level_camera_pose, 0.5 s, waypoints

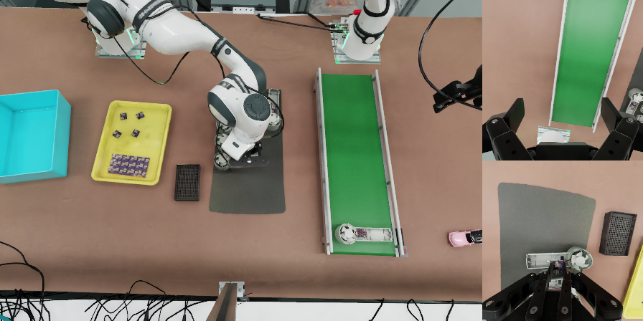R 0 960 349, -12 99 -1, -99 -12 -9, 25. L 491 574 326, 5 100 4, -99 6 -11, 88. Camera 1039, 1 95 32, 100 -1 0
R500740337488599499401488491025 L623643331505600504401506489088

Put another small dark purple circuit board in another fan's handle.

R500743337486599499401485491000 L623643331505600504401506489089
